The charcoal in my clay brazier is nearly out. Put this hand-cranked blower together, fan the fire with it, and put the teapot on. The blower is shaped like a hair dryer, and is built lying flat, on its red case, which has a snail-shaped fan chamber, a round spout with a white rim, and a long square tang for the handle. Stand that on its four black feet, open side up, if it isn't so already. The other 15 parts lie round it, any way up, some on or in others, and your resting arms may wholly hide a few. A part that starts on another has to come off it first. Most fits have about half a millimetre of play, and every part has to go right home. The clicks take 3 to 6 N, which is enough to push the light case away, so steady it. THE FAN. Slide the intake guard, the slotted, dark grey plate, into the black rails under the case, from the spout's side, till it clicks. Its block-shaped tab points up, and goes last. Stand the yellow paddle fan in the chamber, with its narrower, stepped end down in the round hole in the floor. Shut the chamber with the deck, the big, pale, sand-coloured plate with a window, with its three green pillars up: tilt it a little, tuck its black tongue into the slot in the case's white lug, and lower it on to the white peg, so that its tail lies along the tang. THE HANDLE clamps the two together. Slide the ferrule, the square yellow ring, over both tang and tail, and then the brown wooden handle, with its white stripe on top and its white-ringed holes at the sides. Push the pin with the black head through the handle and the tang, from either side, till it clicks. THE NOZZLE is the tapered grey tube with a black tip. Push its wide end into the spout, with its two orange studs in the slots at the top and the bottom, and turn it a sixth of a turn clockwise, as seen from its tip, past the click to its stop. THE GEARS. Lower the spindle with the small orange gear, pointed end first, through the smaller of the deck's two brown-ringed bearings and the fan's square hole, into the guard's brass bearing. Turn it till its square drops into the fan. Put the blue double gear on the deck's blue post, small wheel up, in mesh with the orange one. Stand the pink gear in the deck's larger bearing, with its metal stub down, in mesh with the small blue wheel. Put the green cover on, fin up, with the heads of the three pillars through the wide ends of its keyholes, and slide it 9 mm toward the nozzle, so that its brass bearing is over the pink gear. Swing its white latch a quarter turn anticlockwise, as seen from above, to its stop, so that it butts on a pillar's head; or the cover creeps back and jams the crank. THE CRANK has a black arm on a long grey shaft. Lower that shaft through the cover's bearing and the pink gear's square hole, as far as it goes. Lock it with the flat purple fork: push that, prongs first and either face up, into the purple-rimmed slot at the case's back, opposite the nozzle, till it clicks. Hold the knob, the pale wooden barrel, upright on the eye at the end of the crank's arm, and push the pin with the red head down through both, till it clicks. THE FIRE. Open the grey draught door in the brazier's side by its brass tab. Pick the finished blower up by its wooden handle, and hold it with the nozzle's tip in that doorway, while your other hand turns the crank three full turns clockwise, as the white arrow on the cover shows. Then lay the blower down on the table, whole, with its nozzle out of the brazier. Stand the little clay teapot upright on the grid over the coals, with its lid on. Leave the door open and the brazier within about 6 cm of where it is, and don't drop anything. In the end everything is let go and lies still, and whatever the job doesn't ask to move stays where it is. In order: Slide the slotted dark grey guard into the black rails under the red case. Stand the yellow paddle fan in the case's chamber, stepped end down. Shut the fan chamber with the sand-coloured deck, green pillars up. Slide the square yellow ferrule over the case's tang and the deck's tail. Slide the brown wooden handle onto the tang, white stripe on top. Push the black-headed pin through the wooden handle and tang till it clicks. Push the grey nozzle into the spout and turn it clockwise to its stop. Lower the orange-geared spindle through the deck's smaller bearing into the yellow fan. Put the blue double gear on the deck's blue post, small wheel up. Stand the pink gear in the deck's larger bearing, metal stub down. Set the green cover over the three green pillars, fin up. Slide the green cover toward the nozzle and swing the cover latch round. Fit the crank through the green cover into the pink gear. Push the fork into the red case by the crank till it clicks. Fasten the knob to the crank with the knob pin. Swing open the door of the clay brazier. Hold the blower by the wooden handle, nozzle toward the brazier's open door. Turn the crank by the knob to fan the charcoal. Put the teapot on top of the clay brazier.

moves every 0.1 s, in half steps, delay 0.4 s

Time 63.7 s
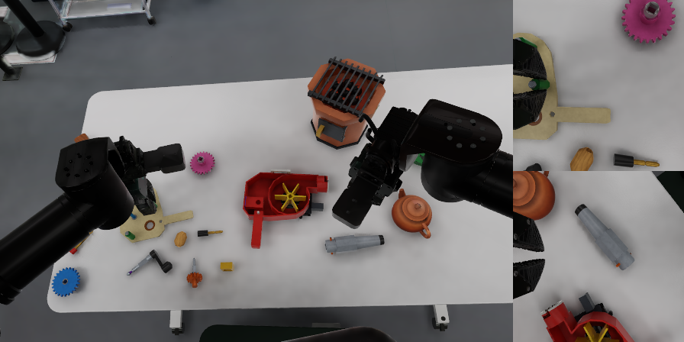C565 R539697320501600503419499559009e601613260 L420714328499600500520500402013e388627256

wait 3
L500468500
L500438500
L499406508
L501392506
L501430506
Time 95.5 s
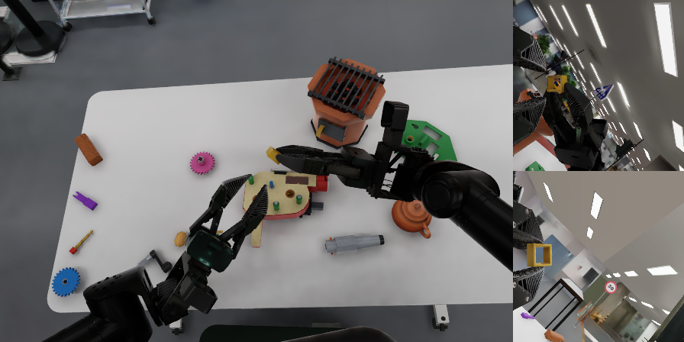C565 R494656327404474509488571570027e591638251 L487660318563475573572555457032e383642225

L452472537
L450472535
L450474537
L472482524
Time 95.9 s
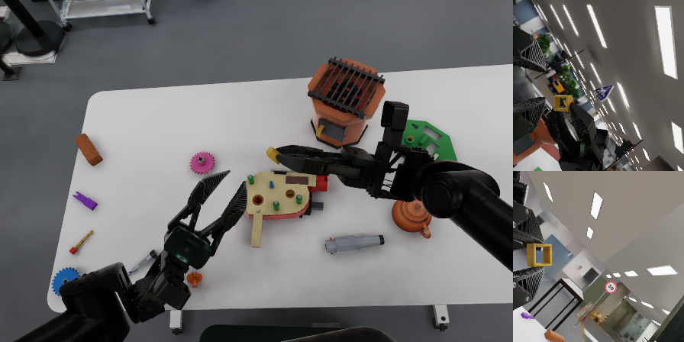C565 R494656327404474509488571570027e591638251 L476656322563475573572555457032e378635225

L477486519
L477486519
L473486520
L479488517
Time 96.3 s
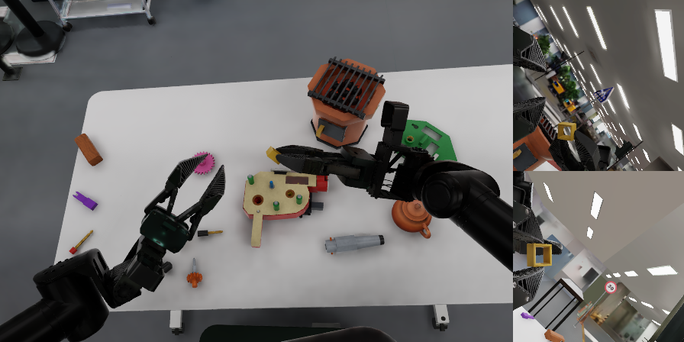C565 R494656327404474509488571570027e591638251 L468652327563475573572555457032e376631226

L483490516
L484490514
L484490512
L486490512
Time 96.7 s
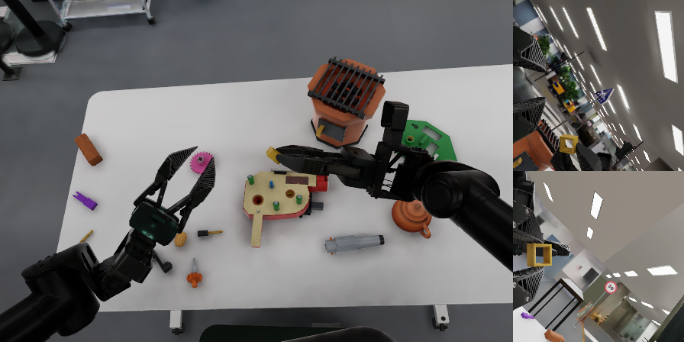C565 R494656327404474509488571570027e591638251 L464650329563475573572555457032e375629227

L486490512
L488492510
L493496507
L497498506
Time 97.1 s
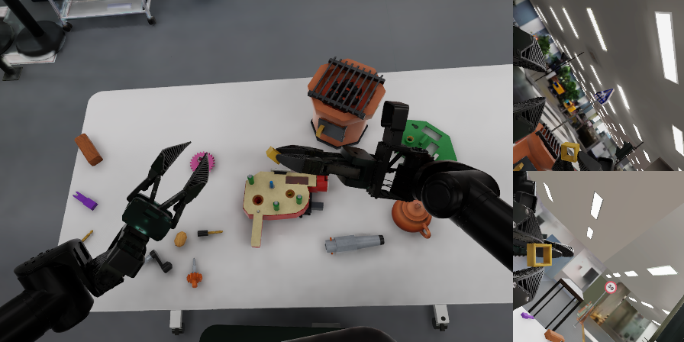C565 R494656327404474509488571570027e591638251 L462648331563475573572555457032e374628227

L497498506
L497498504
L498496502
hold
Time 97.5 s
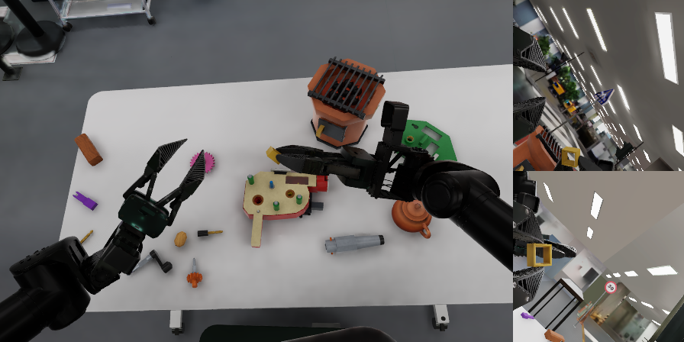C565 R494656327404474509488571570027e591638251 L461648332563475573572555457032e374627227

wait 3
R518492499
R539484496
R533444499
R512406502
R498380500
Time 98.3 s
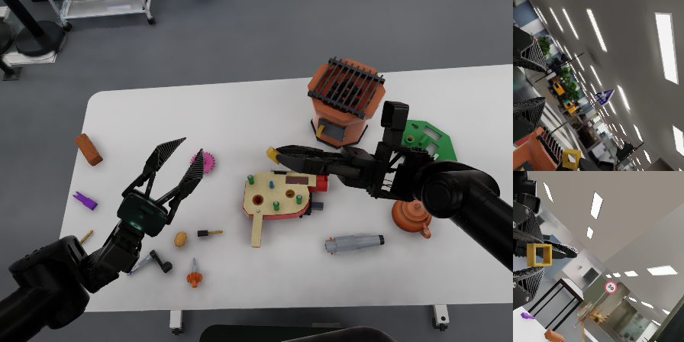C565 R495656327404474509488571570027e593636251 L461647332563475573572555457032e374627228

R500382498
R500428498
R500472500e503500496
Re497510495
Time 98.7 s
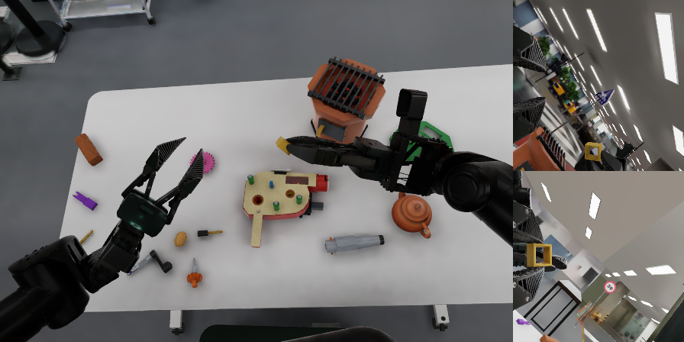C565 R499642327404475510488571569027e599632249 L461647332563475573572555457032e374627228

hold
hold
hold
hold
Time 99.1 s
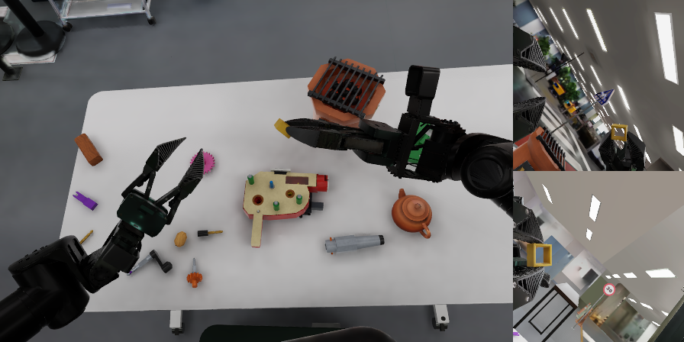C565 R499633327404474509488571570027e602629249 L461647332563475573572555457032e374627228

R497502495502498498490e500500500
R484506485505494497490e497500504
R466508469507488495490e493500509
R449514448510480489490e488500514
R438520432514474486490e483498520
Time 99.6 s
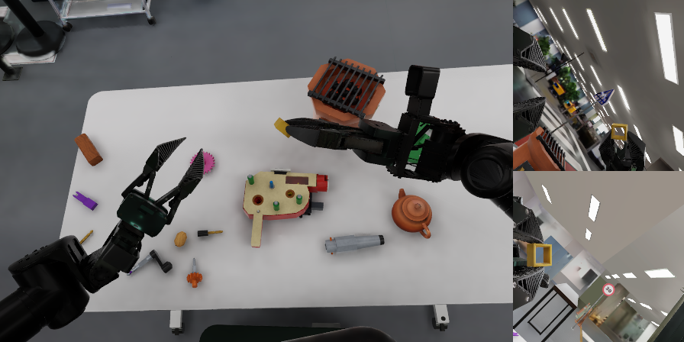C565 R499633327404475509488570570027e601629249 L461647332563475573572555457032e374627228

R430524418517470484490e480496525
R424534405519464481490e475494529
R425542393524458477490e470492534
R431548386528456476490e468490536
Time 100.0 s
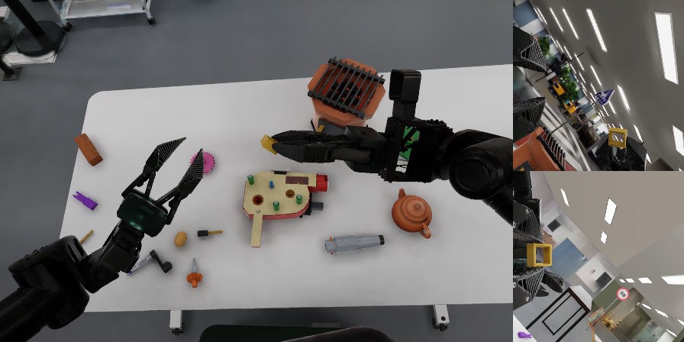C565 R490637318402482496485566573027e599629252 L461647332563475573572555457032e374627228

R441558382531454472490e466486537
R454568382535452471490e464482539
R467572388539450470490e459478542
R482580396542448466490e457476542
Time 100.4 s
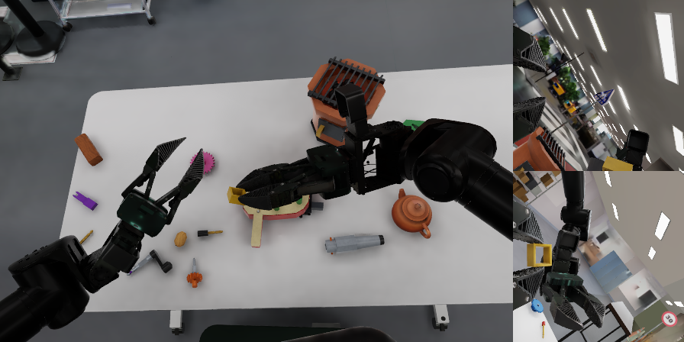C565 R476646298405501468474557578027e594628258 L461647332563475573572555457032e374627228

R496582410544448464490e453472543
R509582429548448467490e453468541
R522580447550450467490e453464539
R531578466552452466490e452462535
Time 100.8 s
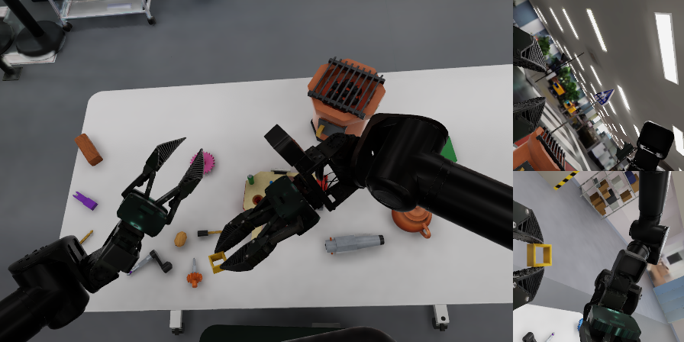C565 R469662276425534443458542580027e586624266 L461647332563475573572555457032e374627228

R536568487556452466490e450460535
R538556506556454468490e451456531
R535544522555456472490e451454529
R533534533557458474490e452454525
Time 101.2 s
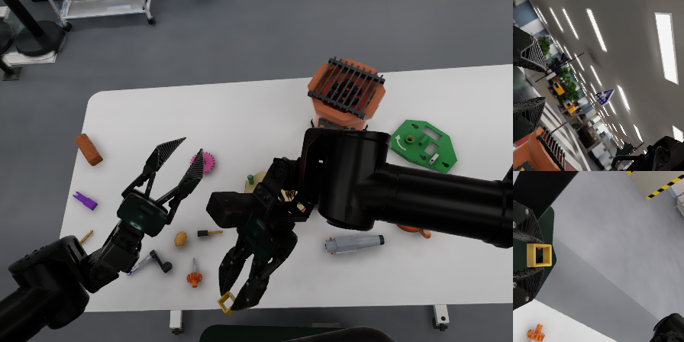C565 R473679266459570442439526575027e576617273 L461647332563475573572555457032e374627228

R530520541556458476490e454454521
R523506546554460478490e455454517
R517496549551464482490e455454513
R509488546549466485490e460456512
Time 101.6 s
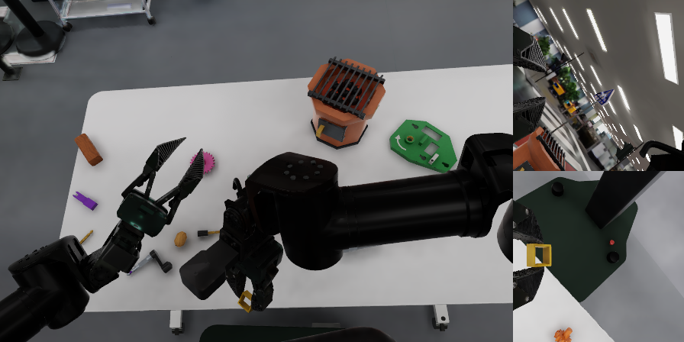C565 R480689271490595469422512561027e567609279 L461647332563475573572555457032e374627228

R506482541545468487490e462458508
R500478536540470488490e463460506
R499476532536474491490e467464503
R496474526533476493490e471468502
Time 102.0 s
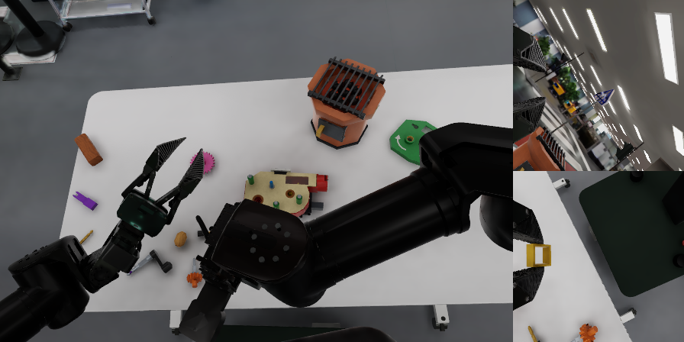C565 R482689282506600507409502542027e558600282 L461647332563475573572555457032e374627228

R497476520529478494490e474472500
R496480512523482495490e478476501
R498484510517486497490e484482500
R497488506511490496490e488486500
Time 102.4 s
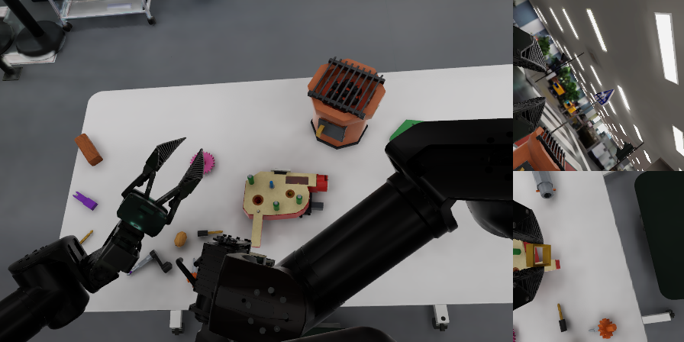C565 R481684289507593535403499524027e551593283 L461647332563475573572555457032e374627228

R499492504507494497490e492492499
R498496500e496496499
hold
hold
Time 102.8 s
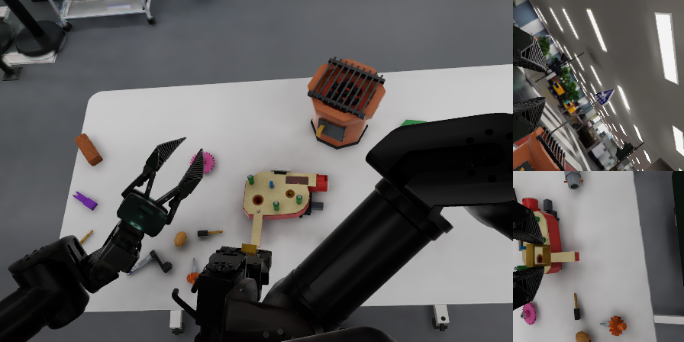C565 R480680291505588547401499513027e548590283 L461647332563475573572555457032e374627228

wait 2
R502530500
R502560500
R505566497e505572497
R505570495e507576493
R505572497
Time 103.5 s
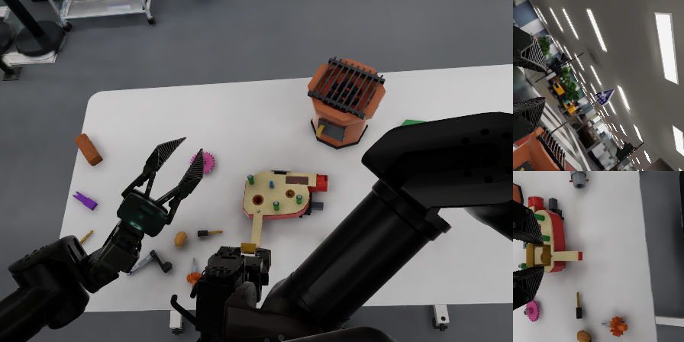C565 R479681292504587549401499512027e547592283 L461647332563475573572555457032e374627228

R507570497
R502538498e510550489
R500530500e516548490
R501534504
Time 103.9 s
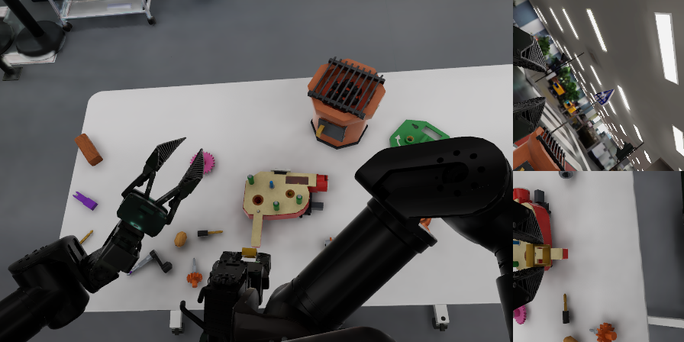C565 R479692292504587549401499511027e548601282 L461647332563475573572555457032e374627228

R503534505
R503528505
R502522502e518540487
R501516504e523542485
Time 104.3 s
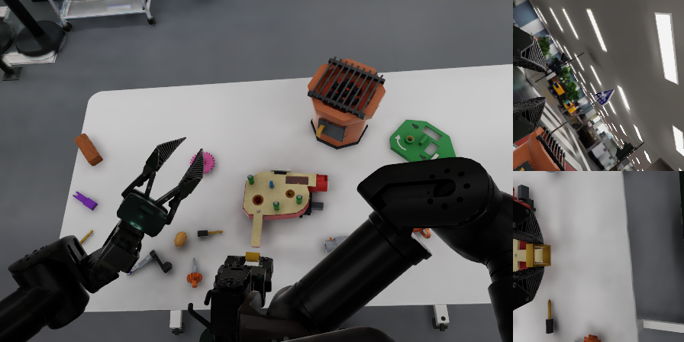C565 R480702292505587549401499511027e549611280 L461647332563475573572555457032e374627228

R505516505
R502512510
R502512512
R502512512e516526488
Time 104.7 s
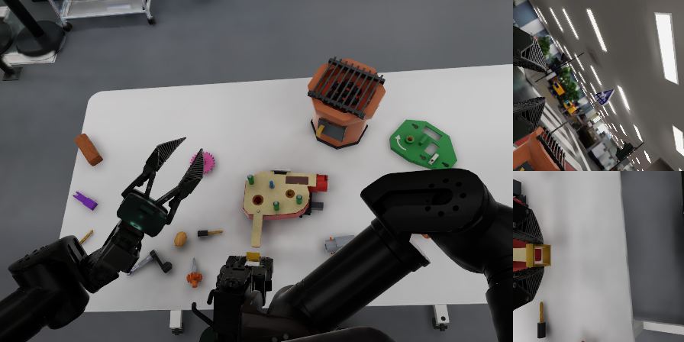C565 R480706293505587549401500511027e550616279 L461647332563475573572555457032e374627228

R503506507e516526488
R504504501
hold
hold
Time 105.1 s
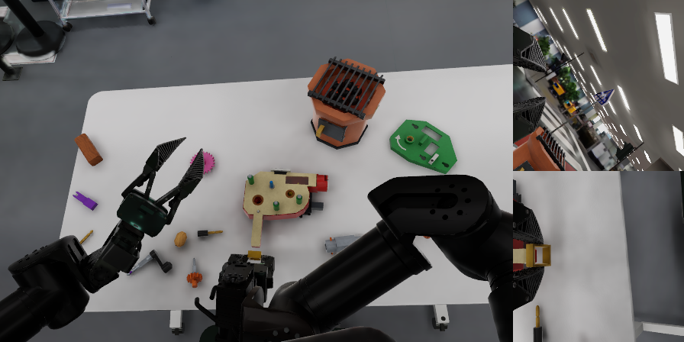C565 R480708295505587549401499511027e552618278 L461647332563475573572555457032e374627228

hold
L508516503495512509500
L515532506489524519500
L512536512488528523500
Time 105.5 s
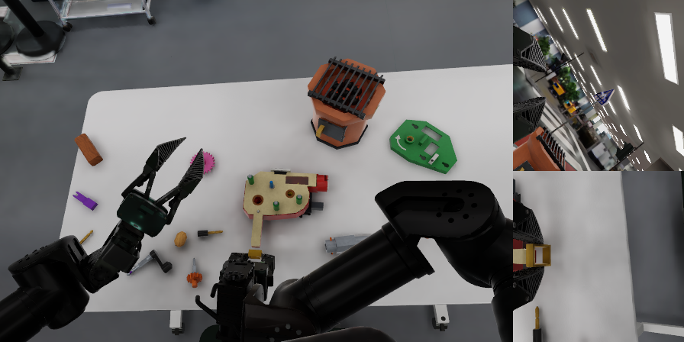C565 R480708295505587549401499512027e554621277 L461647332563475573572555457032e374627228

L512534512488528523500
L510530512490528523500
L512530512490528523500
L510530512490528523500
L512528512492526523500
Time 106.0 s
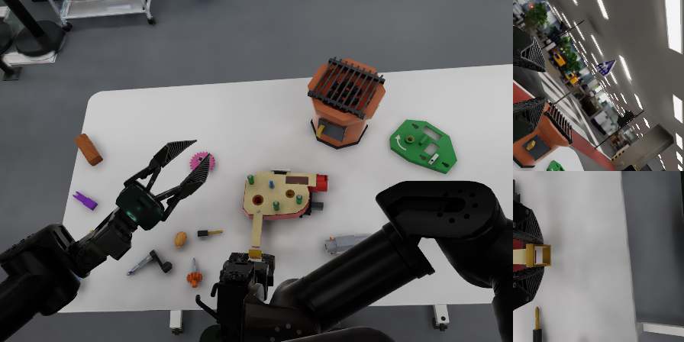C565 R480708295505587549401499512027e554621277 L464654333579491560553560440032e374626231

L510526512494526523500
L512526512492526525500
L510526514492526525500
L510524514494526525500
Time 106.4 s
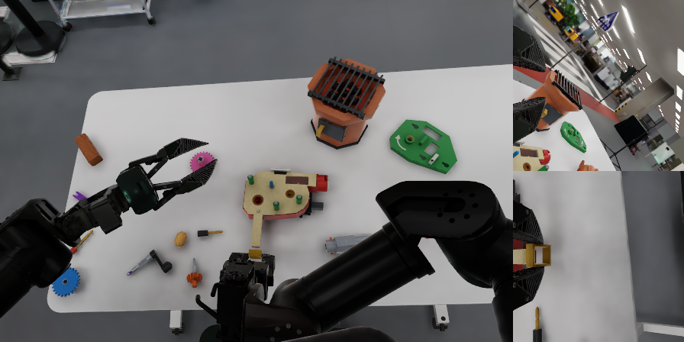C565 R480708295505587549401499512027e554621277 L467660334590509542528562427032e377626238

L510524514496524528500
L510524514496524528500
L512524512495524530500
L512526512495522530500
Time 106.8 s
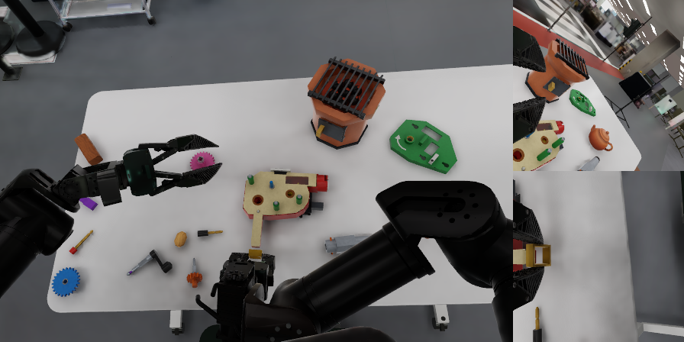C565 R480708295505587549401499512027e554621277 L470665334593526524504561421032e381627245

L511522510497522530500
L511526510497522532500
L510524512497520534500
L512524512497518534500
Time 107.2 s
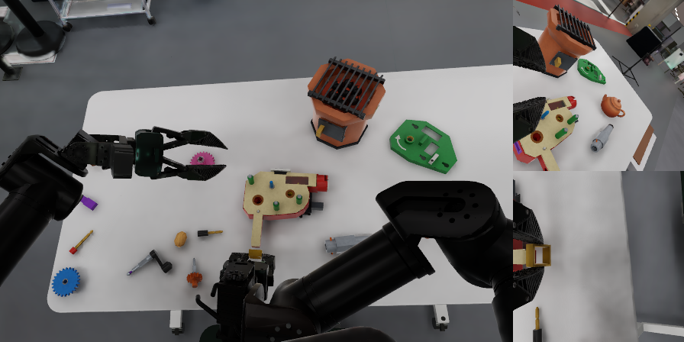C565 R480708295505587549401499512027e554621277 L472671335588548505474555420032e388627257

L511522510499518534500
L511524508499518534500
L511524508498516536500
L509524507498514536500
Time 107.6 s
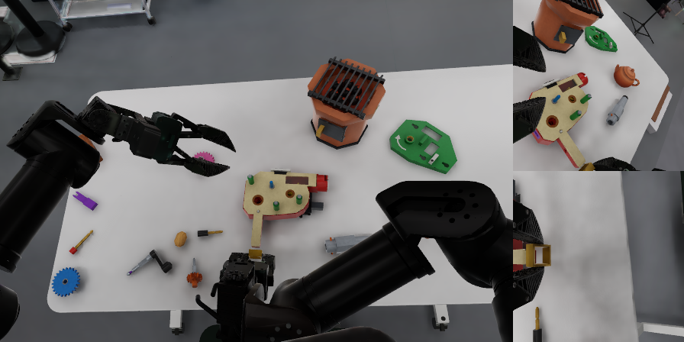C565 R480708295505587549401499512027e554621277 L474677337574567491451544425032e396624266

L509522507500512536500
L507524507500510538500
L510524504500510538500
L508526501500508538500
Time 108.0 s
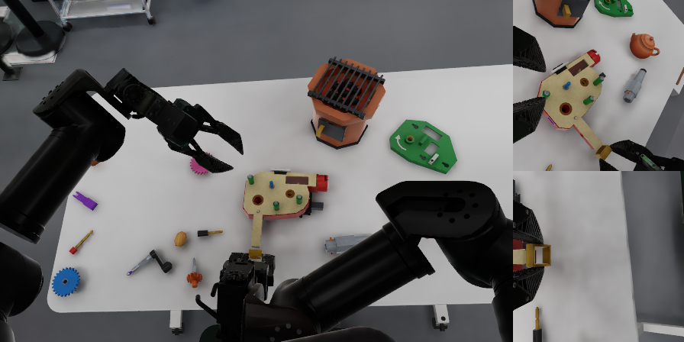C565 R480708295505587549401499512027e554621277 L476681338553583482433528431032e405620274

L506524499502504529500
L504520499502502514500
L500518498501502508500
L500518498499502508500e511488508
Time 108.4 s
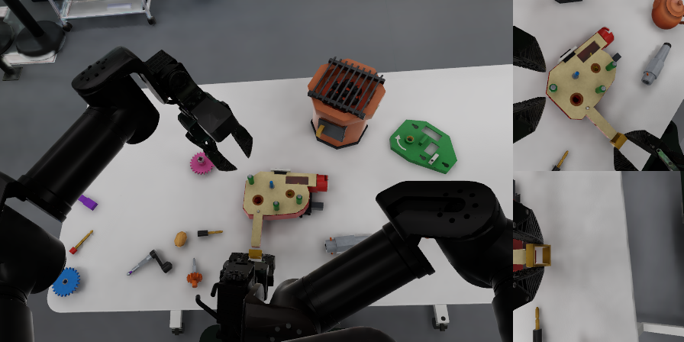C565 R480708295505587549401499512027e554621277 L477686339528594480424509436032e414617280

L502518498499500508500e511488508
L498516500500500510500
L500514498501500508500
L500508498
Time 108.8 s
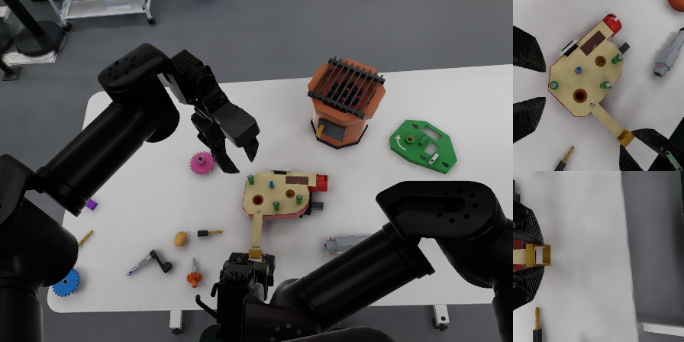C565 R480708295505587549401499512027e554621277 L478690338521596480422503437032e418616282

L500504500
hold
hold
hold
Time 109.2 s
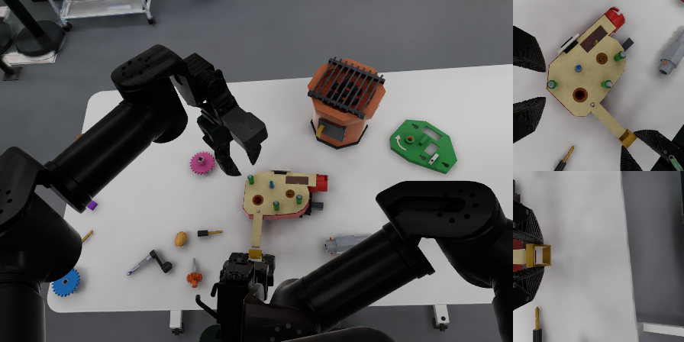C565 R480708295505587549401499512027e554621277 L478692338516597480422500437032e419615282

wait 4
L502518498
L503532494
L503532492
L503528492
L505522495
L503522492
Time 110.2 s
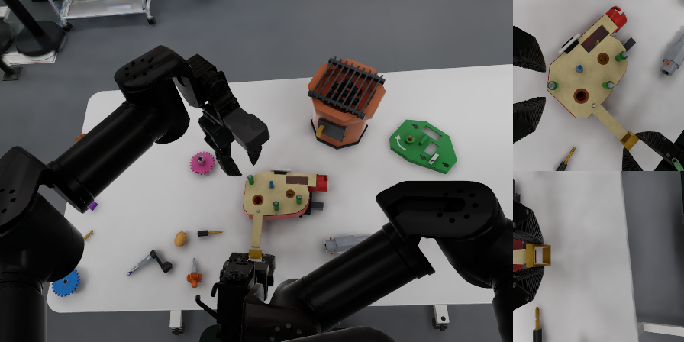C565 R480708295505587549401499512027e554621277 L478694338516597481422500437032e420616283

L503520494
L503518494
L503516494
L503516494
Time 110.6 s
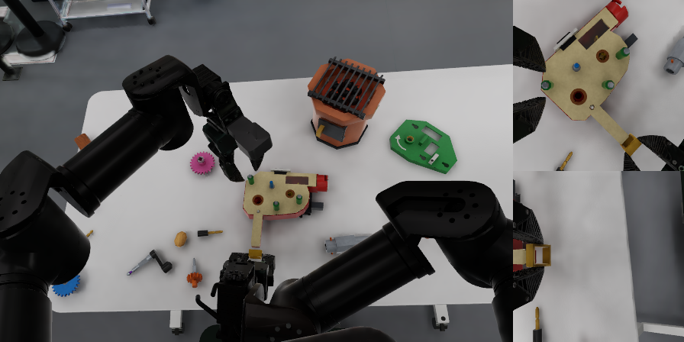C565 R480708295505587549401499512027e554621277 L479699337516597480422500437032e421618282

L503516494
L503510496
L501504496
L500502498500502498467
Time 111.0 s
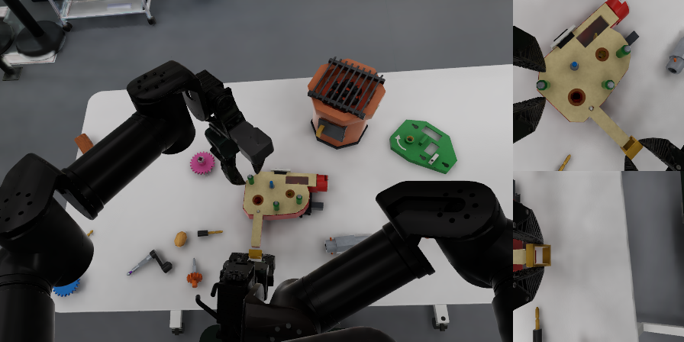C565 R480708295505587549401499512027e554621277 L479702337516597480422500437032e422619282

L500502498500502498467
L498502498500500500476
L498502500500498500488
L498502500500500500488
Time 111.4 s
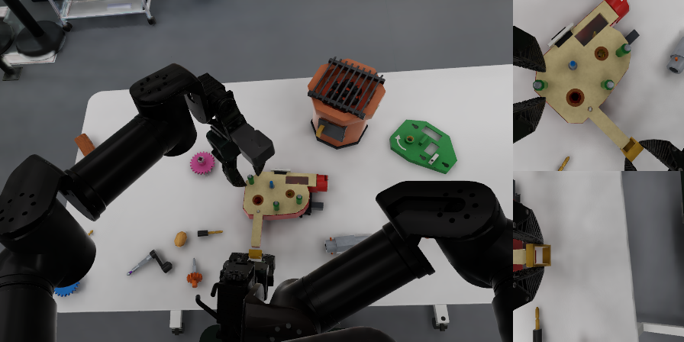C565 R480708295505587549401499512027e554621277 L480703336516597480422500438024e422619282

L500502498500500500488
hold
hold
hold
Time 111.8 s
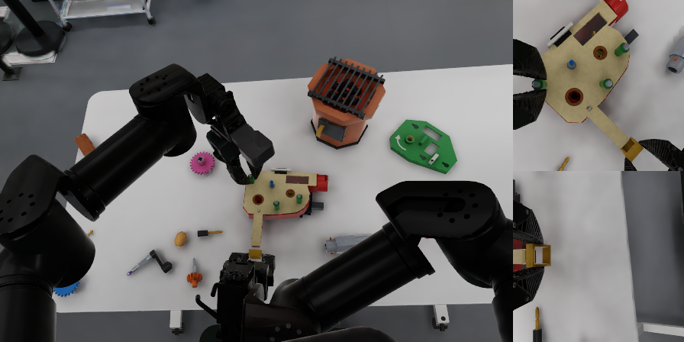C565 R480708295505587549401499512027e554621277 L480703336516597480422500438013e422619282

hold
R498500502
hold
R499498508
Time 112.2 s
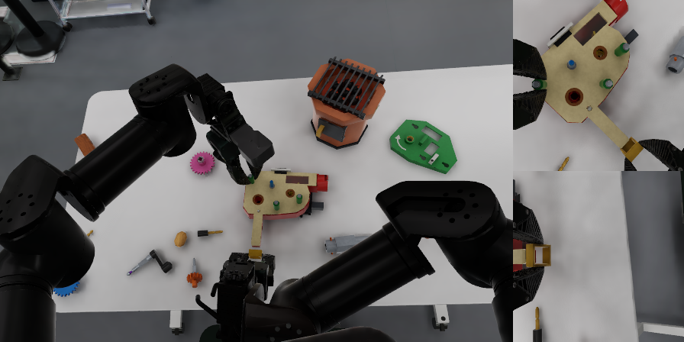C565 R480708295505587549401499512027e554621276 L480703336516597480422500438013e422619282

R500498514e511512494
R501498522e513514492
R503502521
R501500520
R501500520
R504500525
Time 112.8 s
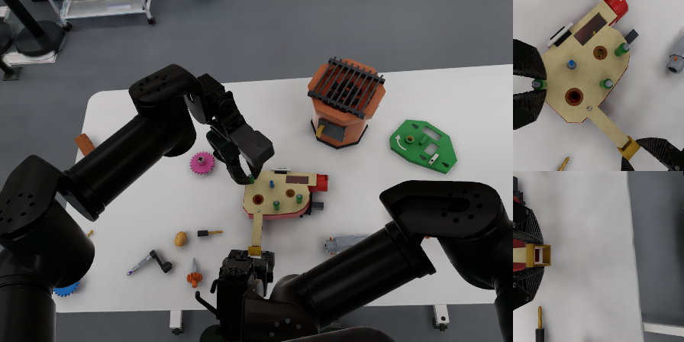C565 R480708297505587549401499511027e555622276 L480703336516597480422500438013e422619282

R506500529e511510494
R500500500500500500490 L501502496
R500500500500500500490 L501502494
L501502496
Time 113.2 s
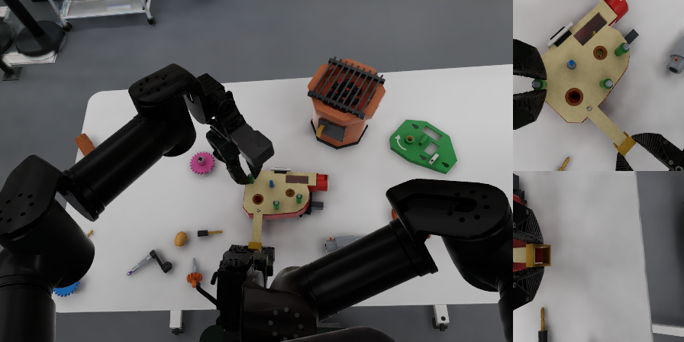C565 R480708300505588547401500511027e557623276 L480703337516597481422501437013e422619282

R499500506
hold
hold
R501500508
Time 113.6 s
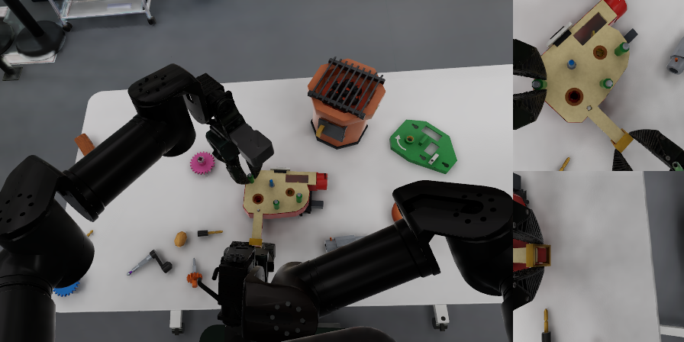C565 R481708302505587548401500511027e558624275 L480703336516597481422501437013e422619282

R500500512
R500498516
R501498518
R501498518e509510493
R501498518e509512493
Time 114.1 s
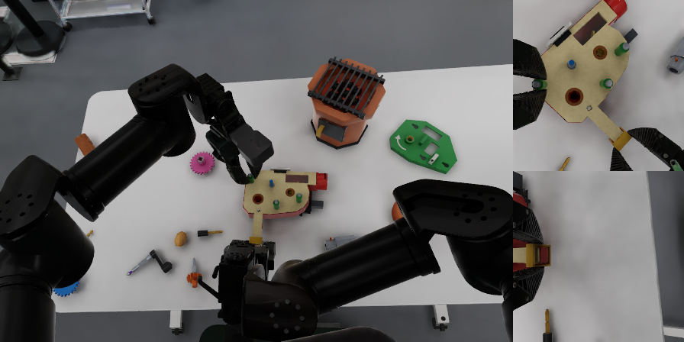C565 R481708303505587548401500511027e558624275 L480703336516597481422501437013e422619282

R502500514
R502500514
R502500514
R502498516
